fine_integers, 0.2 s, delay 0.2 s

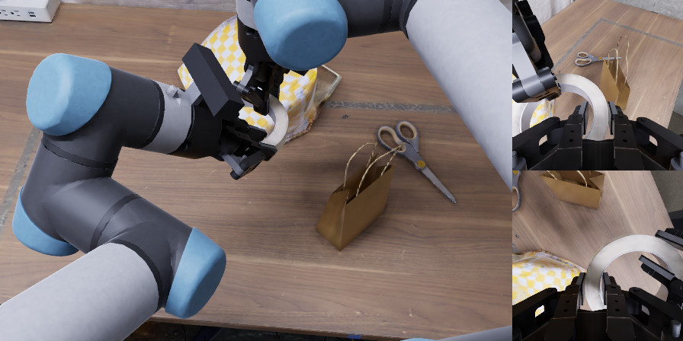R 546 36 273, 0 0 -100, -87 50 0, 19. L 464 43 276, 35 -61 -71, -87 -50 0, 22. Camera 54 16 847, 54 4 -84, 7 -100 0
54603,3628,27316,15691,-27208,15,1900,46395,4258,27596,22456,-12957,9325,2248

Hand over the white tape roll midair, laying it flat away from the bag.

54603,3628,27316,15710,-27213,3,3610,46378,4181,27506,22454,-12958,9328,0
